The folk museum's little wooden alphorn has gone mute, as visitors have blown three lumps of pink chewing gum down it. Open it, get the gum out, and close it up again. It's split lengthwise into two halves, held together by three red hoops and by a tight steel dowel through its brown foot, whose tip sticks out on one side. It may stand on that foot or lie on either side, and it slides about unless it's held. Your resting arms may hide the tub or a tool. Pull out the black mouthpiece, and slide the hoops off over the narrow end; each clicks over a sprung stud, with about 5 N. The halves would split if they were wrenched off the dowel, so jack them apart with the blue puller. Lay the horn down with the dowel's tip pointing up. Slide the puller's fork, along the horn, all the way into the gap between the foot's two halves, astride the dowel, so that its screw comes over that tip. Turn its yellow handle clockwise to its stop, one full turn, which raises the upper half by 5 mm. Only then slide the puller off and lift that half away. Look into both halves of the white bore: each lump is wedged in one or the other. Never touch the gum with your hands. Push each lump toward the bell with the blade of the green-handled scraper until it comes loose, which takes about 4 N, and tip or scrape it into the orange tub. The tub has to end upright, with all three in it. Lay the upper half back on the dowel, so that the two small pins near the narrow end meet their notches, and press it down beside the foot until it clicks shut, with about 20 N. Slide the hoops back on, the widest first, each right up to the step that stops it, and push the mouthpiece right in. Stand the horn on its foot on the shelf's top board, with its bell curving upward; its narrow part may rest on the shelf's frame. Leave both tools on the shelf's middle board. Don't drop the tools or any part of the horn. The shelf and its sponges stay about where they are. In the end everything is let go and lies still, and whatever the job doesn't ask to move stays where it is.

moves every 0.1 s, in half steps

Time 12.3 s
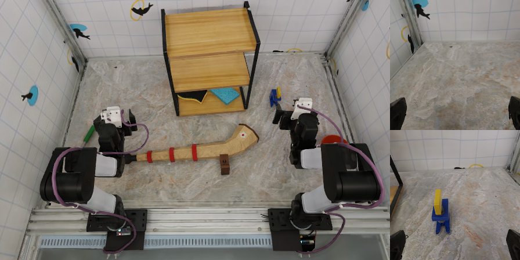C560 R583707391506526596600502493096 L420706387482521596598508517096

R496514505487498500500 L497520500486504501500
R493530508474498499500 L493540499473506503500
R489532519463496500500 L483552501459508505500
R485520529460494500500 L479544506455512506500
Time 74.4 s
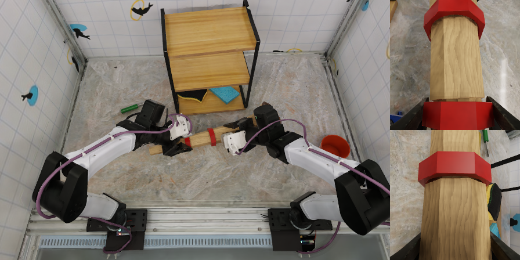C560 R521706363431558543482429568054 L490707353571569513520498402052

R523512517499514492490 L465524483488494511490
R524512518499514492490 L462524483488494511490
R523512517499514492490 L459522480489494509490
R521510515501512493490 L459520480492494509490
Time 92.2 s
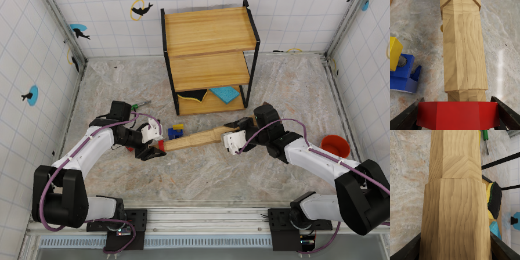C560 R521706363431558543483429568053 L465709350570571511519496402061

L439504451503512497504
L444502455503510497500
L450500460503510497490
L453500465501506496490
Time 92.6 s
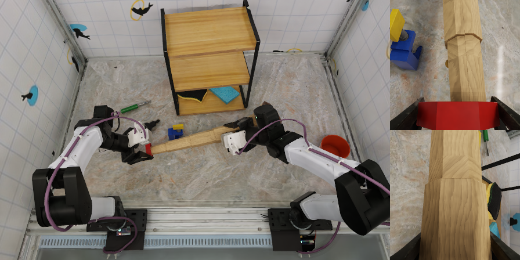C560 R521706363431558543482429568053 L455709347570571511519497402061

L462498470501508496504
R502502504 L472498474501506496500
R506504508500506497490 L480494477498504496490
R506504508501506496490 L484492479498502496490
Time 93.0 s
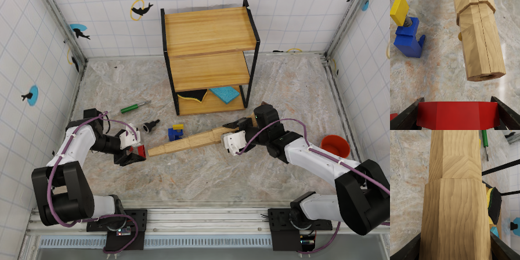C560 R520705362429557541482429568053 L449710347569571513519499402061

R508506507501506496490 L486492480497502495504
R508506507500506497490 L486494480494500495500
R508506507500506497490 L487496481494500495490
R506506505500506497490 L490494481494500495490
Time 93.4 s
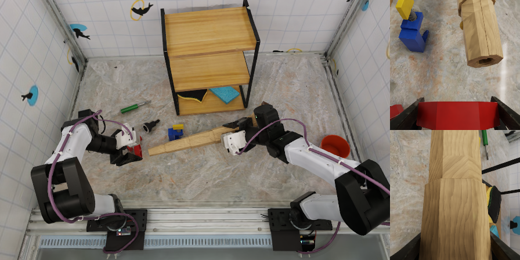C560 R520706363430557542482429568053 L446710347569571514521499402061

R505506504 L497494479494502495504
R503504503 L500492479494502495500
R502504501 L504494477494502495490
L505494478494502495490
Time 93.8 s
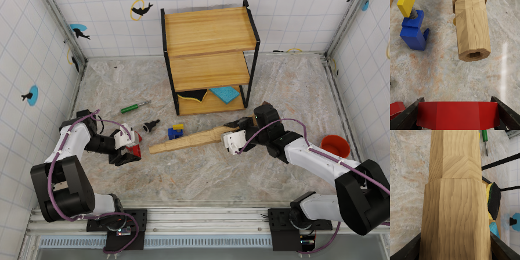C560 R521706363431558543483429568053 L445710347569571514520499402061

L505494478494502495504
L505494478494500495500
L506494481494500495490
L505494485
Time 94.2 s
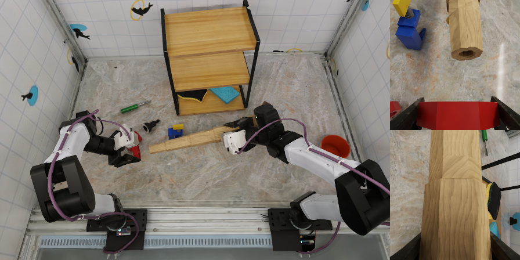C560 R521706363431558543483429568053 L445710345570570512520497402061

L505496491498500496504
L504496495
R500504497 L503496497501500498490
R500504497 L504496498
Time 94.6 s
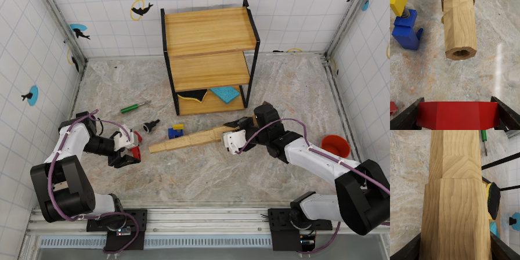C560 R521706364431558544483429568053 L445710344570570511520496402061

R501504498 L503496500501500498504
R501504498
R501504498 L503500500501500498490
R500504497
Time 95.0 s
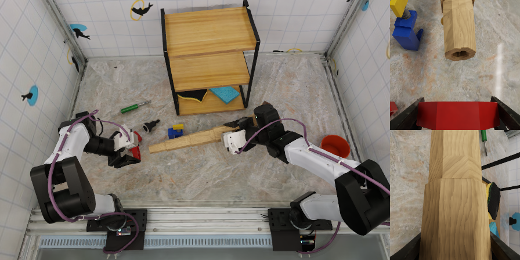C560 R521706364431558544483429568053 L445709344570570511520496402061

R500504497 L485506508503490500504
R500504497 L469512515504480501500
R501504498 L445520524506466502490
R501504498 L431526531507458504490
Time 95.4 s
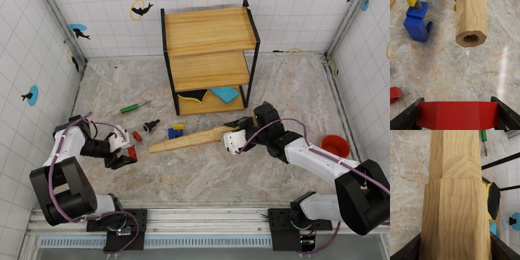C560 R521706364431558544483429568053 L442710345569570517528496404061

R501504498 L422530536509452505504
R500504497 L418530538509450505500
R507514485484502494490 L417532542512450505490
R515524471469504490490 L414532548512452505490
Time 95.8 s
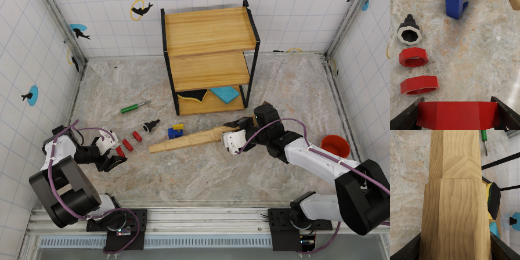C560 R521706363431559543483430569053 L428715349560570538554499416061

R515524471469504490490 L435524542512464505504
R516514466461504487490 L441532544510468503500
R513500466456506486490 L444544544507468501490
R513496461451506484490 L455554538504474498490
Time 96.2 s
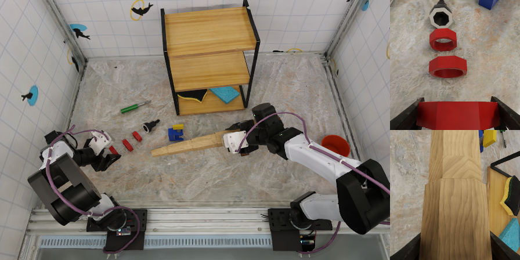C560 R523708360436568535482442580053 L420720353553569550567502426061

R513502451445506484490 L464556533503480500504
R516514438439506482490 L476548525503488500500
R516520429435506481490 L482542518503490500490
R511520423432504481490 L484534515503492500490
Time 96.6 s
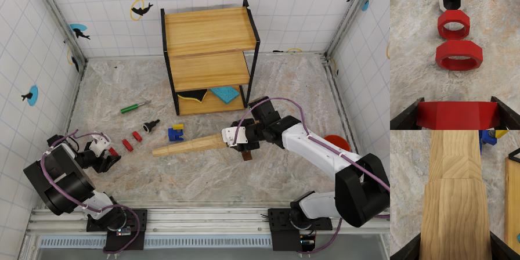C560 R524709357443579522483462591053 L418727354551569552571501429061

R506516416429504481490 L488532514503494500504
R499514415429504484490 L491528511
R495514414428504486490 L492526509500496500490
R485514413428504488490 L492518509
